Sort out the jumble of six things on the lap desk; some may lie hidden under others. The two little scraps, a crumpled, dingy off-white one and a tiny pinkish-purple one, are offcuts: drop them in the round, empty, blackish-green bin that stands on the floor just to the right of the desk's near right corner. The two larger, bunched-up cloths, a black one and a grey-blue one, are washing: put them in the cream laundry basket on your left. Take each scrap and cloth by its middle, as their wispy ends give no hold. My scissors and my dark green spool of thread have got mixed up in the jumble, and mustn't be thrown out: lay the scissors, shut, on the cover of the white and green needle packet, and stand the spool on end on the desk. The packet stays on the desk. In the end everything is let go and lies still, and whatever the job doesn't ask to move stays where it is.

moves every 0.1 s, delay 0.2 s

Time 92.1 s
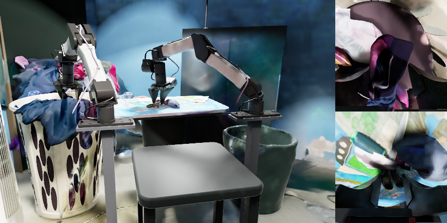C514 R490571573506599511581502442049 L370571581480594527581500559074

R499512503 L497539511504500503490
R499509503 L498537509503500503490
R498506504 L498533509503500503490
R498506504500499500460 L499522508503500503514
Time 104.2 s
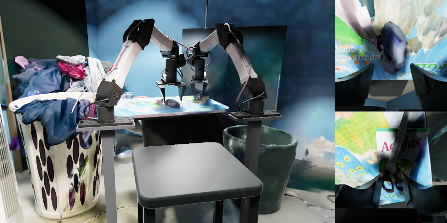C514 R547568606501599513599501485044 L508567567497599514596499528083

R500503501 L504506504500501499500
R500501501500500500525 L504508503500501500500
R500500501500500500525 L504511503499501500500
R500500501500500500523 L503508502
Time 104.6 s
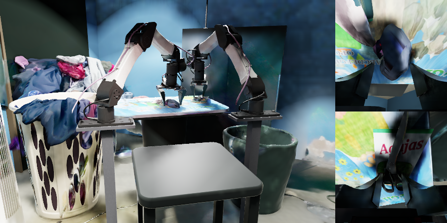C514 R547570606502599511599500485045 L508572567495599511596501528083

L503505502
R500492500502500501500 L502504501500501500460
R500482500504500502500 L502505501500501500460
R500468500507500504511 L502505501500501500460
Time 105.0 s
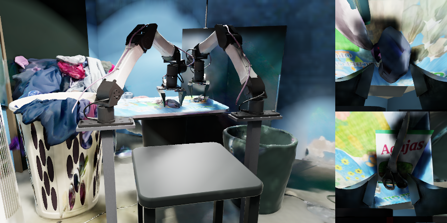C514 R546569607501599512599501485068 L509573568495599511596502528068

R501453500510500505511 L501504501500501500460
R501448499512500506507 L501504500500501500460
R501446499512500506508 L501504500500501500460
R502453497511500505508 L501504500
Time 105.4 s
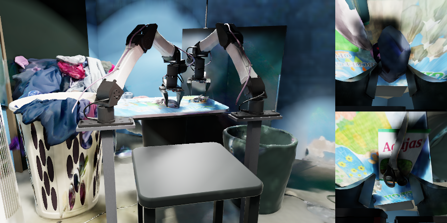C514 R546562608498598518599505485079 L509573568495599511596501528058

R503469496507500503505 L501497501501501499490
R504481495504500502500 L501490501502500498490
R504489495 L501475501505500496490
R504492494 L502462501508500494490
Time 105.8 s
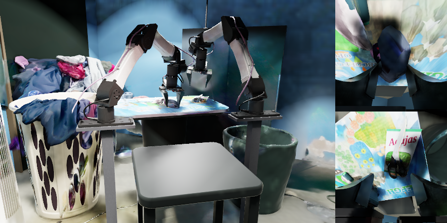C514 R545553608494596526598510486086 L509573568495599511596501528058

R503491495 L502461501508501494490
R503490495 L502452502510501493490
R502489498 L503448504511500492490
R501491499 L502450503511500492490
